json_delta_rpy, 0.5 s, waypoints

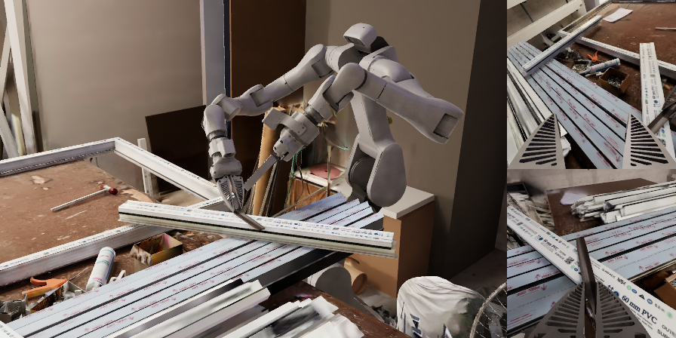R 507 153 170, -1 72 -70, 100 0 -2, 17. L 532 357 330, 68 -10 -72, -40 -88 -25, 119. Camera 997 1693 887, -31 -89 -34, -94 34 0

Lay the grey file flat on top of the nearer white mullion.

{"right": {"position": {"x": -0.1, "y": 0.8, "z": 2.0}, "rotation": {"roll": 0.2, "pitch": 0.0, "yaw": 0.5}, "grip": 0.42}, "left": {"position": {"x": 0.0, "y": -0.1, "z": -0.1}, "rotation": {"roll": 0.1, "pitch": 0.0, "yaw": 0.0}, "grip": 1.00}}
